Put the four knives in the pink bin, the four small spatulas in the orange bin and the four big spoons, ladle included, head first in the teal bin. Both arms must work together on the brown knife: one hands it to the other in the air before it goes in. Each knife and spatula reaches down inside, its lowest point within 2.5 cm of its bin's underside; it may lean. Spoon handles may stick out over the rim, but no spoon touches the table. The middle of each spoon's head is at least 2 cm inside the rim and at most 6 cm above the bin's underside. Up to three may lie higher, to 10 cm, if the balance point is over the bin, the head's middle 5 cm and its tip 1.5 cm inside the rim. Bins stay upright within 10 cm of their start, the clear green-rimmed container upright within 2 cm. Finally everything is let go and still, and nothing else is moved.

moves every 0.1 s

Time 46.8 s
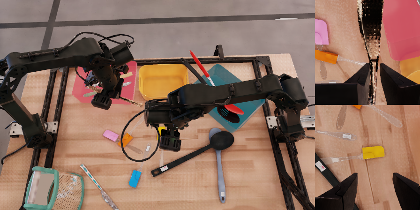C564 R509690322480597515512488598039 L462693359514599495529501596010

R549532476497470483505 L476518563501464496500
R548532477496471485500 L476518562500465495500
R541527479495474488500 L480514554500470495500
R535523482495478490500 L482512548500473495500
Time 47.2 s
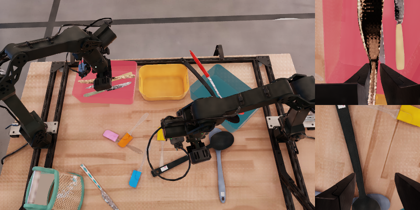C564 R528701314496600504472495596043 L452699383521598504483500599010

R526517487496484493500 L487510535499480496500
R520513490497488495500 L490508526499485497500
R510506495498493497500 L495504513499493498500
R503502497499497499500 L499500504
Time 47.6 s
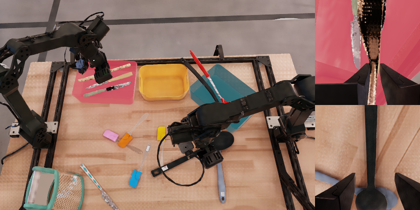C564 R535705310502600500459501591043 L449702391523597507466502594010

hold
hold
hold
hold
R501514500 L501511499
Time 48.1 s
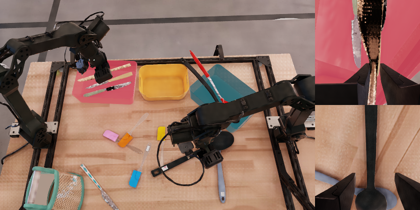C564 R535705310501600500459501591043 L449703391524597507466502594010

R501528500500499500500 L501524497
R501535499 L501530497
R500534499500498500500 L501529499
R500528499 L500524499
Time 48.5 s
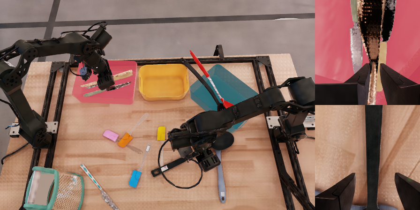C564 R535718310502600500458501591043 L449713390524597507467502594010

R499523500 L500520500
R500516500 L500514500500500501518
R500511500 L500511500500500501518
R500505499500500500494 L500505500501500500513
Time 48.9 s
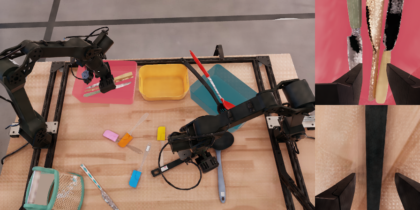C564 R535724310502600500457501590042 L449718390524597507467502594027

R500503499500500500494 L500502500
R500500500500500500488
R501500500500500500488
R500500500500500500488
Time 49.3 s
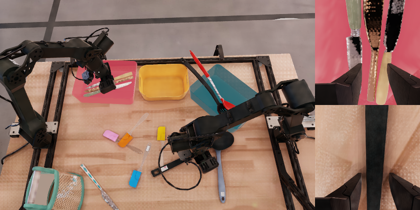C564 R535725310502600500457501590027 L449719390524597507467501594027

R500500499500500500488
R499499500500500500488
R500500500500500500489
R500500500500500500492
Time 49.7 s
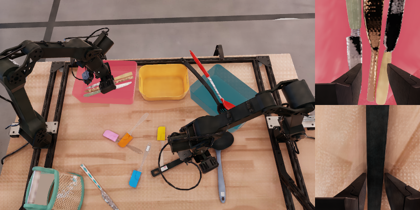C564 R535725310502600500457501590018 L449719390524597507467501594027

R501501500500500500494
R499500500500500500494
R500500500500500500504
R497489497 L500484499500501500500
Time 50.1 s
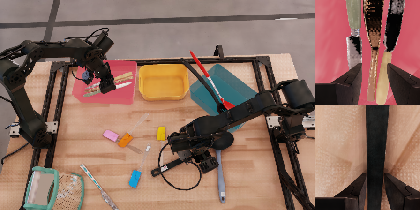C564 R535725310502600500457501590018 L450718390524597507467501594027

R496478495 L500469498500502501500
R490463493500501501500 L505463488503516503500
R490455493 L510466478505528505500
R496450505500505501500 L513476473507535506500
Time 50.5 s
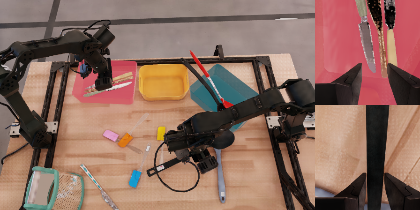C564 R532710308502600500459501591018 L452705385521598506492496600027

R505450515501508501500 L512484473507536506500
R513456528502514502500 L512492472506537506500
R516461535503517503500 L512493472505537506500
R520472543503520504500 L513495473505536506500
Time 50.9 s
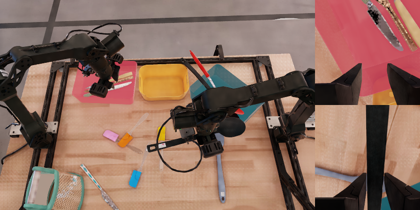C564 R536693319499600503477497597018 L457701374516599504542490590027

R522480547503522504500 L513497473505536506500
R523490550503524504500 L512499473505537505500
R524495551503524505500 L512500473504537505500
R525499551502524505500 L512500473503537506505
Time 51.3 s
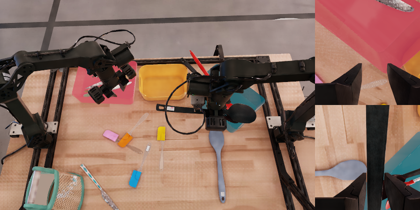C564 R545689340494600508511493599018 L463700363511599503581490557028

R524499551502524506500 L513500473503536506505
R524500551502524506500 L512501472503536505500
R524500551502524506500 L513501472502537504500
R524500551502524507500 L513501473501537504500
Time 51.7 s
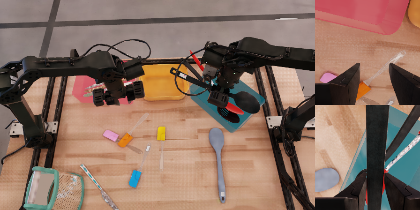C564 R554689361490599513543492590018 L468700352505600502599495510032

R524499551502524507500 L512502473501537505500
R523499547501522507500 L511503474501536505500
R520499543501520507500 L512504474500536504500
R517499535500516506500 L510504477500531503500
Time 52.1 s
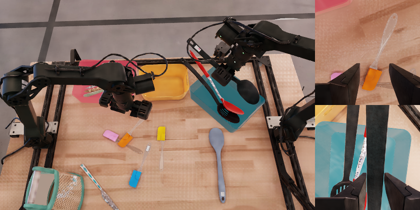C564 R562689380485597519569496572018 L472701341500600501592500460032

R514499531500514505500 L509505480500526502500
R511500524500511504500 L506508486500519503500
R508499518500508503500 L505509489499515502500
R504500509500504502500 L502505495499508501500
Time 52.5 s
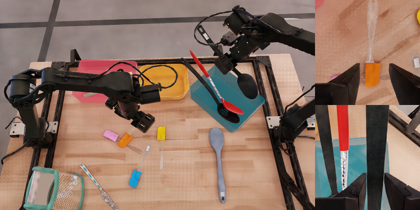C564 R566689389484596521578500562018 L475704336498600500579502439032

R501499504 L500502498
hold
hold
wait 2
R499516498 L499514500
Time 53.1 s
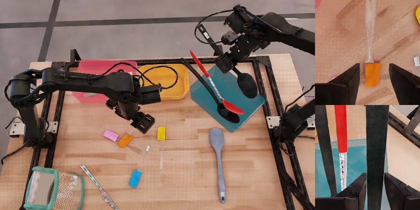C564 R566690389483596521579500562018 L475705336497600500578502438032

R497531497 L498528499
R498540497 L498535500
R500540500 L498535500
R500534500 L499530500
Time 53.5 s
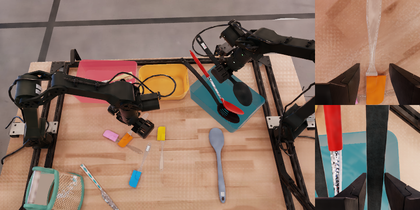C564 R566704388483596521579501562018 L474718336497600500578502438032

R499528500 L500525500
R499520500500500500518 L500516500
R500515500500500500518 L499511500
R501507501500501500513 L499505500500500500494
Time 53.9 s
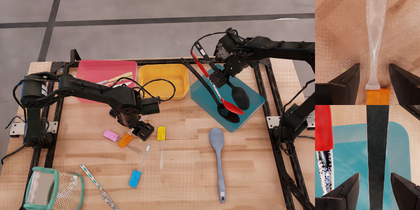C564 R566712388483596521579501562034 L474724336497600500578502438031

R500502500 L500503500500500500494
L500502500500500500488
L500500500500500500488
L500500500501500500488
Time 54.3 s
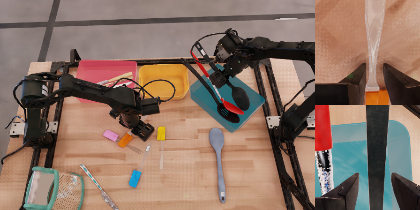C564 R566712388483596521579501561035 L474724335498600500578502438016

L500500500500500500490
L499501501500500500492
hold
hold
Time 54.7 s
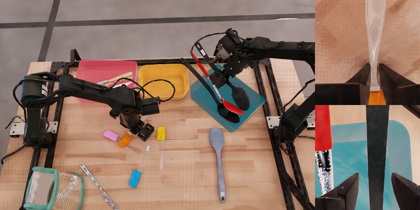C564 R566712388483596521579501561035 L474724336498600500578501438008

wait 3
R500485499500499499500 L500492500500500501495
R499471497500497499500 L500483500500500500495
R497466483502485496500 L501472501500500500495
R497472467502473492500 L502466502500500499504
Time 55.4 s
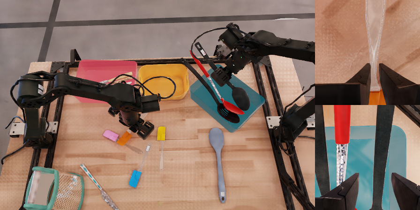C564 R565702383484597519570498571035 L474717336497600500578502438008

R494482459502466491500 L507460506500502498500
R494489458502466491500 L508458509501504497500
R494495458502466491500 L513459515501507496500
R494497458502466491500 L516464521502508496500
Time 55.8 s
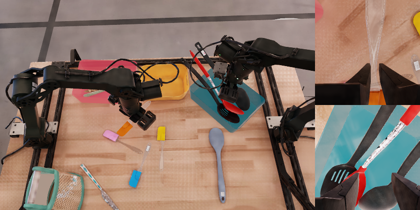C564 R563697366487598515529489595035 L477702341500600501574501433008

R495500458501466491500 L521471528502510494500
R494499458501465492500 L523477531503511494500
R494500457500465493500 L524485534503513494500
R494500457500465493500 L525489534503513494500
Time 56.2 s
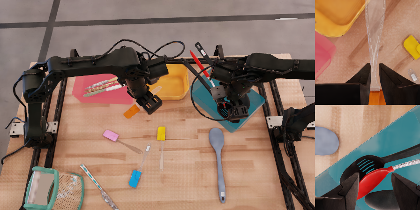C564 R561697348491599511479488597035 L486694353507600504563498422008

R494501457500465493505 L526495535504514493500
R494500458500465494505 L527496536504513493500
R494500458499465494500 L526497534505513494500
R494500457498465494500 L524498532505513494500
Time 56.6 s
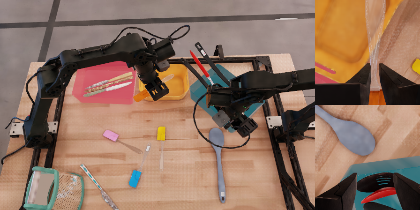C564 R559697331495600507435492576039 L496694368516598507547499412008

R494502457498465495500 L521498529504511495500
R494503458498465496500 L520497526504510495500
R494504459498466496500 L517497522503508496500
R494505460498466496500 L514498519503507497500
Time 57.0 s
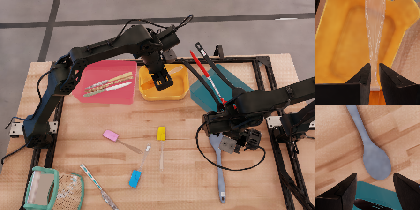C564 R558698315499600502407498537039 L503694378523597509536500407008

R495509466498471497500 L511498515502505498500
R496511471498475498500 L509498511502504498500
R497514480498483499500 L506498505502503498500
R498516487499489499500 L502498502
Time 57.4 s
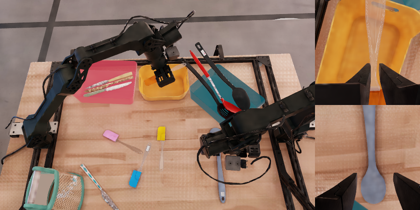C564 R557703305501600500400501507039 L506694381525596510531502405008

R500511494500495499500
R500504498
hold
L501498499
hold
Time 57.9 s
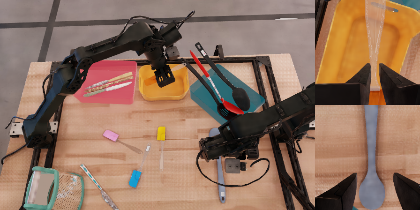C564 R556705303502600500400502504039 L506694381525596510531502405008

hold
hold
R500511500500499500500 L503512500499500501500
R500521499 L505524500499499502500
R500528498500498500500 L504534500498499502500
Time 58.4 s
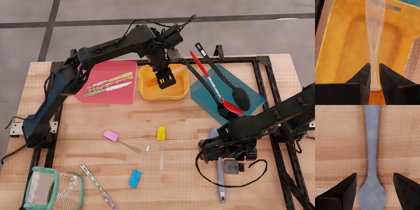C564 R557710303502600500400502503039 L507699381524597509531502405008

R500529498500498500500 L502539499498500503500
R500527499 L501535499
R500524499 L500531499499500502500
R500520499 L499525499499499502500
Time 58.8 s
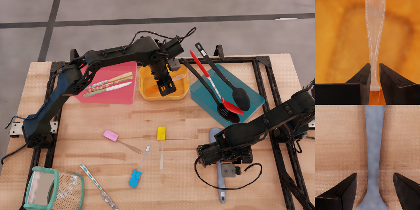C564 R557721303502600500400502502039 L507713381521597508531501405008

R500516499 L499521499499499502500
R500511499 L500515499499500502518
R500507500 L500512499499500501518
R500504500500499500494 L500506499500500501513
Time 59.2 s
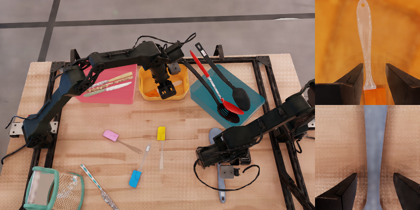C564 R557725303502600500400502501039 L507718381520598507532500405024

R500502500500499500494 L499503499
R500501500500500500488
R500500500499500501488
R500500500500500500488
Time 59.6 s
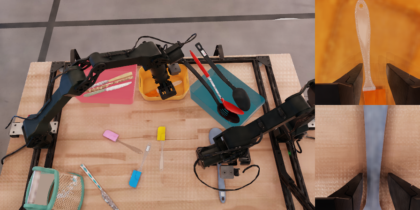C564 R556725303501600499400501501024 L507718381520598507531500405025

R500500500500500500488
R500500500500500500488
R500500500500500500491
R500500500500500500495
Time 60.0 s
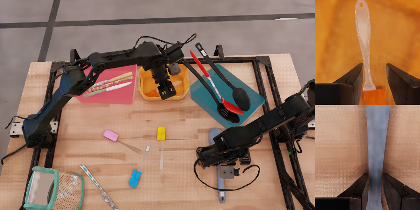C564 R557725303502600500400502501014 L507718381519598507531500405025

R500500500500500500495
R500500500500500500495
R500500500500500500504
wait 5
R500484500 L500491500500500499500
R500468500 L501483499
R498448501500501501500 L499471498501501498500
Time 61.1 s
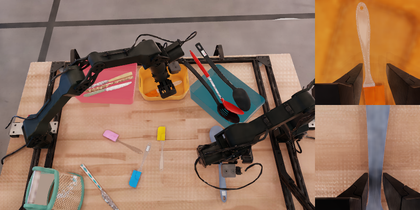C564 R557717303502600500400502501014 L507714381520598507531501405025

R499437503500503501500 L497465495502502497500
R497437512500510501500 L490465485502506499500
R496442521501517501500 L484467478502509501500
R494467532502528502500 L478475471502511503500
